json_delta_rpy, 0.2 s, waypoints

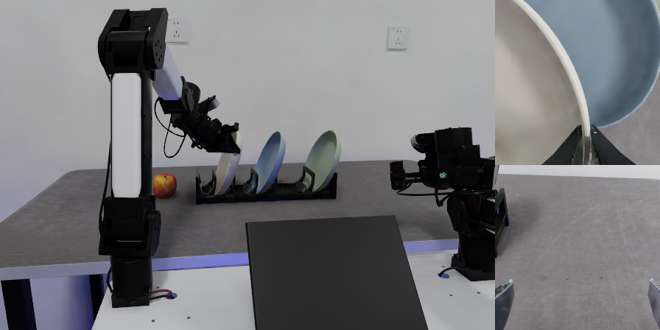R 238 -310 121, 96 -11 -24, -10 -99 6, 85. L 418 86 153, 37 -75 -55, -72 -60 35, 4. Camera -563 201 346, 96 -14 -23, -15 -99 0

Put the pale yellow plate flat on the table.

{"left": {"position": {"x": -0.2, "y": -3.7, "z": 12.4}, "rotation": {"roll": 0.2, "pitch": -0.3, "yaw": -0.2}, "grip": 0.00}}
